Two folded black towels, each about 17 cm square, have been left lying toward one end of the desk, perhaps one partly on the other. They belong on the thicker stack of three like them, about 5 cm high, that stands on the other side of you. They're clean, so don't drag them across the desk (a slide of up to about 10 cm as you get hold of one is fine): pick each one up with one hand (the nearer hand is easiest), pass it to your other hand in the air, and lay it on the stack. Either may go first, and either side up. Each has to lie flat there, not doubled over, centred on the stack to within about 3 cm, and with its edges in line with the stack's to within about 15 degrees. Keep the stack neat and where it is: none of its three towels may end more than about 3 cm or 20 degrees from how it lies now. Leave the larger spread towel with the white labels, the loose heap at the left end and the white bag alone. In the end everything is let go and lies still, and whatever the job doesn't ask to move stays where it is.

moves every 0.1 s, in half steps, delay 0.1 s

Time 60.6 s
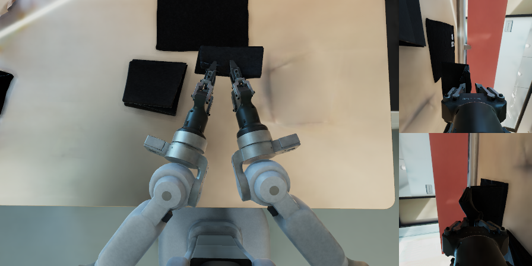C583 R516656314481522596502597478013e587662174 L506654311529522593500403523027e427660171

R483500492501494502490 L503512508500500500486
R483498492501494502490 L502518503500500500486
R484500491 L503516501498500501478
R484502491 L503508501497500499485e494498506
R484500491 L503504501500500500490e493498507
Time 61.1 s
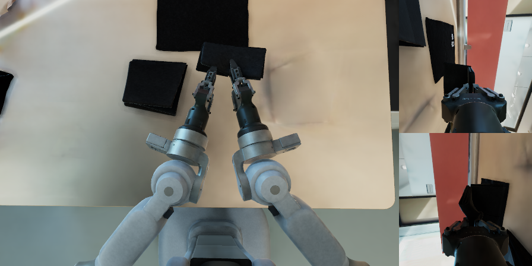C583 R516656314480522596502598478013e588661174 L507655312529522593500403522011e427660172

R484500491 L501502502500502500491
R484500491 L501504502498502501491
R484498491 L501502502498500501492
R484498491
R484498491
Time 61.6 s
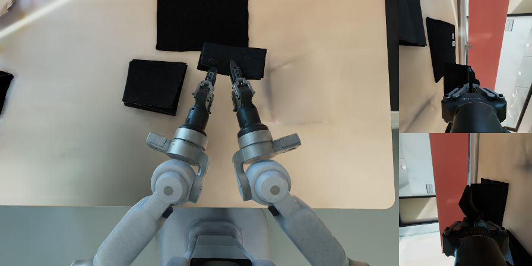C583 R516656313480522596502598478013e588661174 L507656312529522593500403523010e425660173

R483498492
R483498492
R484498491
R484498491
R483496492
R484496494
R486498493
R484498491
R483496492
R484496494
R486496493
R486496493 L499492498500500500516
R486496493 L498484494500500500516
R486498493 L497482485503500501519
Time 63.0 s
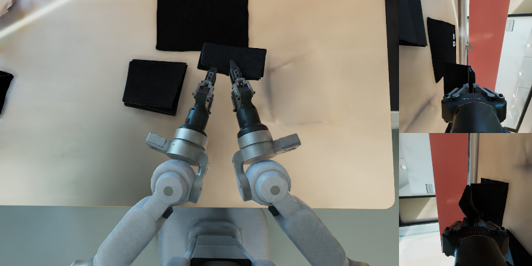C583 R514656312478522595502598478013e588661173 L507655312529523593500403524021e425660173

L494484480503500501511
R504502502 L494490480500500500505
R504502502 L496490486
R504500502 L502494492
L508496494
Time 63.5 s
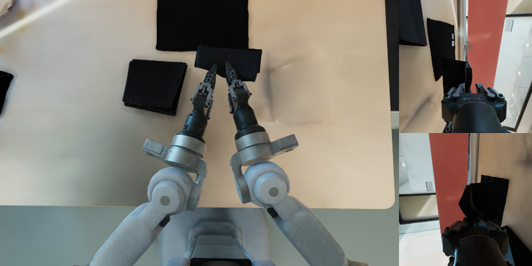C583 R513656312478522595501598478013e587662173 L506653308529522593500403523031e424659171

L516496494
L516496494
L511494498
L504496499
hold
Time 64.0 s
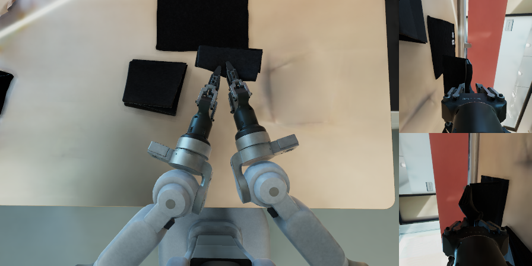C583 R514656312478521595501598478013e587662173 L509652307529522593500403523031e425660171

hold
hold
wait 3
L502500506
L503500515
L502502513
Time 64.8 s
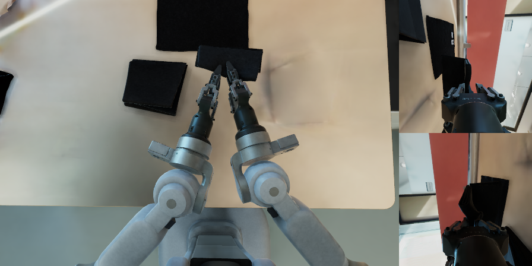C583 R514656313479521595501598478013e587662173 L510652308529522593500403523031e426660172

R496500498 L497504514
R495500496 L497506517
R492500496 L497506517
R488500493 L493506519
R495502496 L498502516
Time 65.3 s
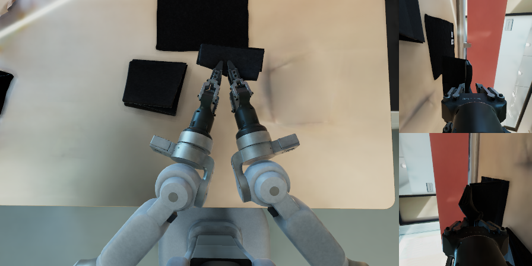C583 R514656313479521595502598478013e587662173 L510653311529522593500403523031e427660174

L500502514
L500500507
hold
hold
hold
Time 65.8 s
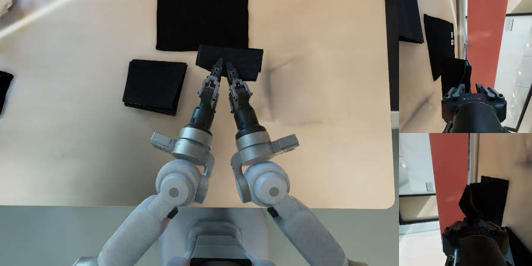C583 R514656312478521595501598478013e587662173 L510653312529522593500403523031e428660175

hold
hold
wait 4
L502500506
L502502513
L501502512
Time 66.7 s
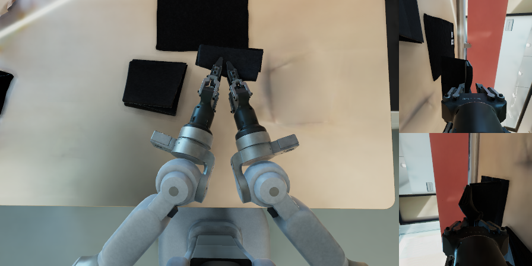C583 R514656312478521595501598479013e587662173 L510654314529522593500403523031e428660176

L501502512
L502502513
L501502509e491496516
Le491496511
hold
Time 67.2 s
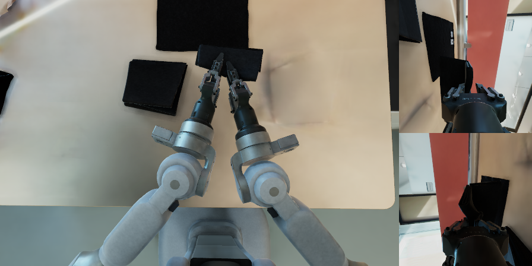C583 R514656312478521595501598478013e587662173 L510654316529522593500403523031e428660178

hold
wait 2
L502502506
L502506511
L503506512
L502510506500500500482
